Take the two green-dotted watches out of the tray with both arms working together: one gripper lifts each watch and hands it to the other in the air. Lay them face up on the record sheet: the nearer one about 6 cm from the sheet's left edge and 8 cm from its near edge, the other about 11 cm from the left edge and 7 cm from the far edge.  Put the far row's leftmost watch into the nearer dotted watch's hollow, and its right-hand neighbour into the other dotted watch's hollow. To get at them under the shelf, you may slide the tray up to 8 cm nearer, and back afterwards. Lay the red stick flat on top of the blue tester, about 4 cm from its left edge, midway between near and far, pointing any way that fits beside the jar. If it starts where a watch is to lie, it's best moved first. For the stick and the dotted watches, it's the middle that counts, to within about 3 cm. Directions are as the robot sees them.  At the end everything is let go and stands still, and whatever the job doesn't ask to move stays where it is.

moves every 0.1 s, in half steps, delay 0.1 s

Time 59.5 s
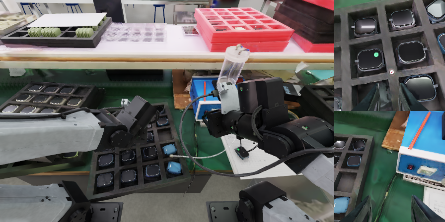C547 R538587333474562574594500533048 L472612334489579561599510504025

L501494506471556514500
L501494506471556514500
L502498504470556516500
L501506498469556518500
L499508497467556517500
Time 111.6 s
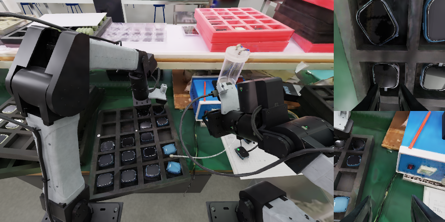C547 R538587332475563574594499533047 L477615364497599513519513403025

L492530504
L493518503
L498506503
hold
hold
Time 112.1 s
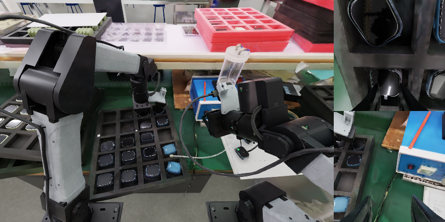C547 R538587332475563574594499533047 L476619365495599512519513403025

hold
hold
hold
L497500501500498500521
L497502505500496500521
L496508502500496500511
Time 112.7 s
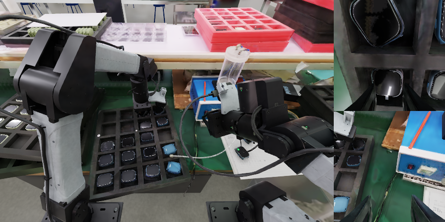C547 R538587332475563574594499533047 L476619365495599513520513403039

L498514499
L499518497
L500520500
L498516499
L499512497
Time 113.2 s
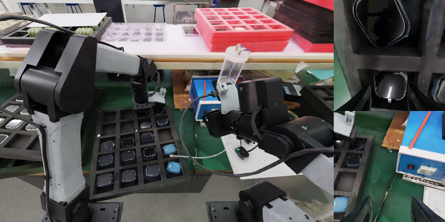C547 R538587332475563574594499533047 L475621366495599513520514403045

L498508496
L499508494
L499508494
L499508494
L501506496
L501506496
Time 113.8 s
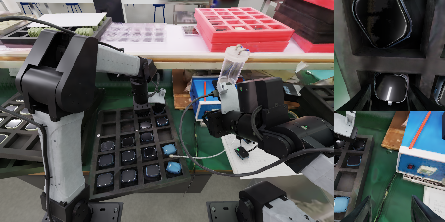C547 R538587332475563574594499533047 L475621366495599514521514403045

L501504496
L501504496
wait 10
L499502497500500500494
L501500498500500500494
L501500498500500500488
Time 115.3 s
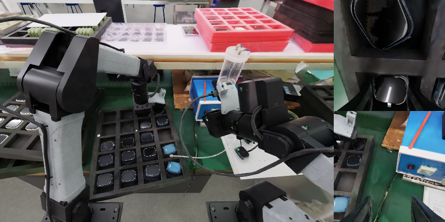C547 R538587332475563574594499533047 L475622366495599513521514403041

L500498500500500500488
L502496501502500501488
L502496501502500501494
L499496502502500501494
L498484503503500499494
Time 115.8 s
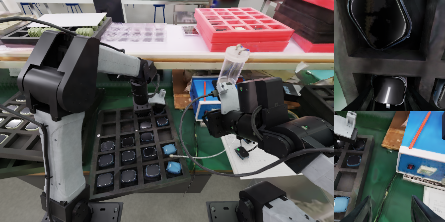C547 R538587332475563574594499533047 L475622366495599513521513403038

L498472506504500501504
L501452503
L499432502506500502500
L502410501509500501500
L501392503510500499500
L493382496513500499500
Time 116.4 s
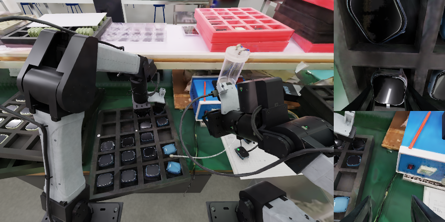C547 R538587332475563574594499533047 L475619364494599510522511403038

L487378491513500499500
L466404472513502499500
L452430461511502498500
L452452463511502498500
L447470460508502498500
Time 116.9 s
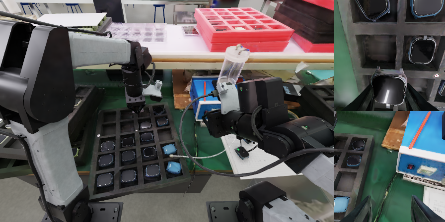C547 R538587332475563574594499533047 L470607357493599510522511403038

L452478463509504497500
L459480468511506495500
L475488483515506496500
L492496494518506495500
L500504500518506495500
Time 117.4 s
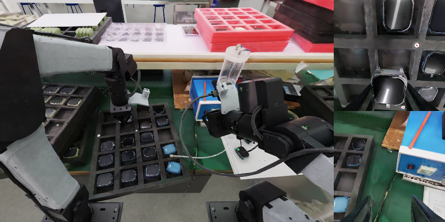C547 R538587332475563574594499533047 L461609346493600505523506403038

L503500507518504495500
L507492519521504494500
L507488526521504494500
L508488527521504494500
L507490526519504496500
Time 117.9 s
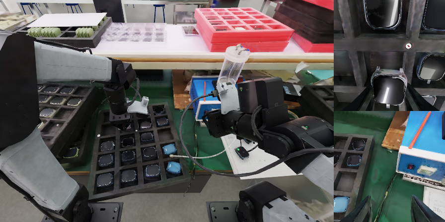C547 R538587332475563574594499533047 L460614342493600504523506403038

L506492523519504496500
L508492524517504497500
L508488524517504497500
L507482526517504497500
L506482523517504497500
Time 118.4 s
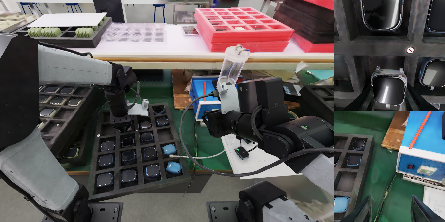C547 R538587332475563574594499533047 L460617342493600506523507403038

L504482522514504497500
L504480522514504497500
L506478523514504497500
L506478521514504497500
L505480518511502498500
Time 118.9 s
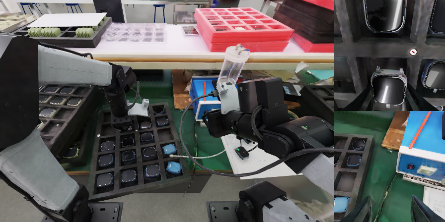C547 R538587332475563574594499533047 L460616344494599509522510403038

L502486511508500498500
L503494507
L499498504
hold
hold
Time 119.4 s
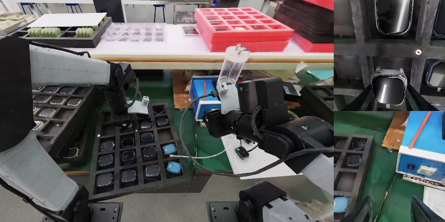C547 R538587332474563574594499533047 L461615345495599513522513403038

hold
L502508501
L501516503500502500500
L499524502
L498532496
L498532492
L498534489494500501500
L498536492494500501500
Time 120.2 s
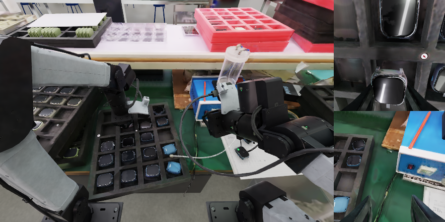C547 R538587332474563574594499533047 L461616346496599516521516404038

L498536489493500503500
L498538489492500502500
L496542488492500502500
L496538488491500503500
L497534486491500503500
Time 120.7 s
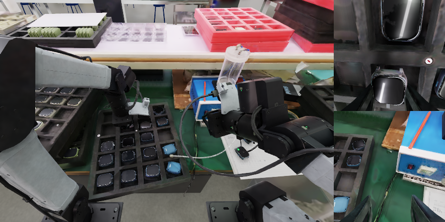C547 R538587332474563574594499533047 L461618347496599516521517404038

L496528488492500502500
L496526488492500502500
L494526487492500502500
L496526485491500503500
L497522486492500502500
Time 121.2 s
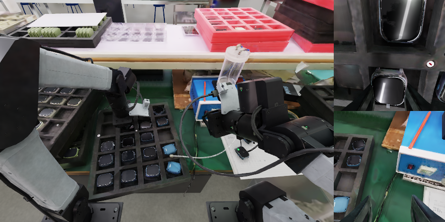C547 R538587332474563574594499533047 L461619347496599516521516404038

L498514492
L498504496
hold
hold
L501500498500500500514
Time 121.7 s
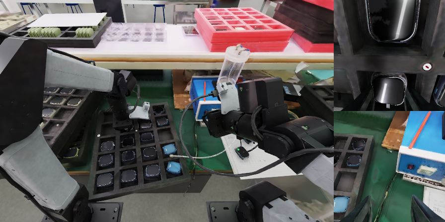C547 R538587332474563574594499533047 L461622345495599513521514403038

L501500498500500500508
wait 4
L499488497
L499476497
L499460497
L500446500
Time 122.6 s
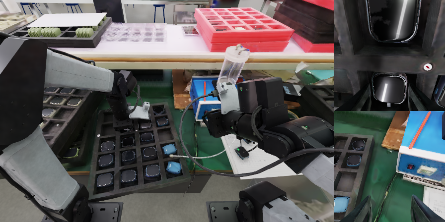C547 R538587332474563574594499533047 L461622345495599513521514403046

L500434500
L502428504
L506442499501484498500
L509458494499468497500
L512470489499454497500
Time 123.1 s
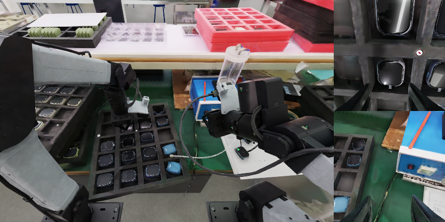C547 R538587332474563574594499533047 L461615345495599511524512404046

L516474487499446497500
L517472489499442497500
L516472494501440498500
L515472496501438498500
L514476493498438499500
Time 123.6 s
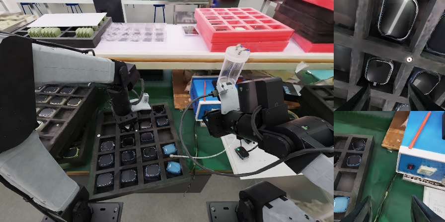C547 R538587332474563574594499533047 L463613341493600506551508415046

L513478492498438499500
L514480490498438499500
L515484488496438499500
L517484489496438499500
L518484491497438498500
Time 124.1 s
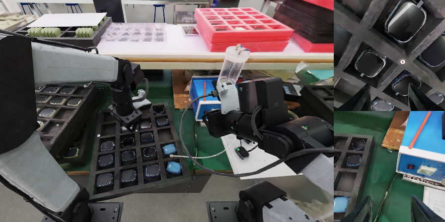C547 R538587332474563574594499533047 L466612338492600501578507437046

L518488488495438497500
L518488488494438498500
L518488488494438498500
L519486489494438498500
L518486488494438498500
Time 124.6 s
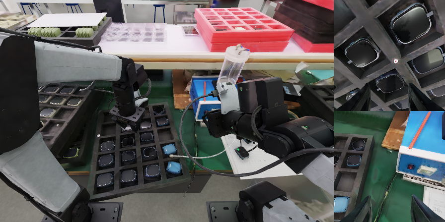C547 R538587332474563574594499533047 L469611335494600496595504468046

L518486488494438498500
L518488488494438498500
L518490488494440498500
L518490488494442498500
L514498490496456499500
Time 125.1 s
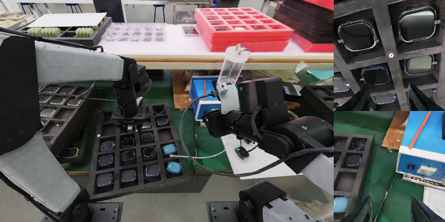C547 R538587332474563574594499533047 L472611333499600491600502503046

L509506489496470502500
L506512492498482503500
L503516492498488503500
L502518494499492502500
L502518497501494503500
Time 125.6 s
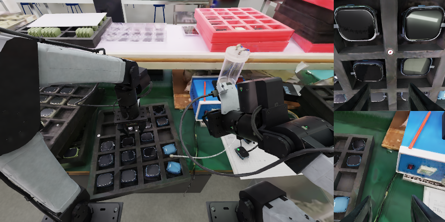C547 R538587332474563574594499533047 L473612331501599489598501519046

L501516498
L502510501
L501506503
hold
hold
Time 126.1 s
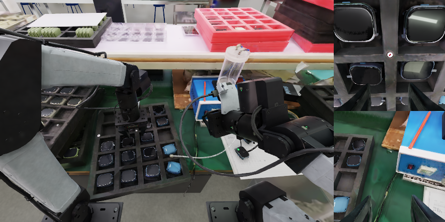C547 R538587332474563574594499533047 L474614331501599490598501520046

hold
hold
hold
hold
hold
